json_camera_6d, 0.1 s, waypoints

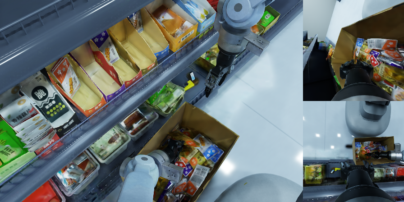R 210 -38 819, -6 63 77, -68 54 -50, 75. L 120 162 927, 50 -14 85, -16 96 25, 15. Camera 1179, 0 -53 -85
{"right": {"position": [0.210, -0.038, 0.819], "rotation": [0.734, 0.550, -0.398, -0.677, 0.544, -0.496], "gripper": 0.075}, "left": {"position": [0.120, 0.162, 0.927], "rotation": [0.852, 0.259, -0.455, -0.156, 0.955, 0.251], "gripper": 0.015}}

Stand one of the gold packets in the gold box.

{"right": {"position": [0.210, -0.038, 0.819], "rotation": [0.741, 0.542, -0.396, -0.669, 0.549, -0.501], "gripper": 0.075}, "left": {"position": [0.112, 0.171, 0.929], "rotation": [0.864, 0.249, -0.437, -0.157, 0.959, 0.236], "gripper": 0.011}}
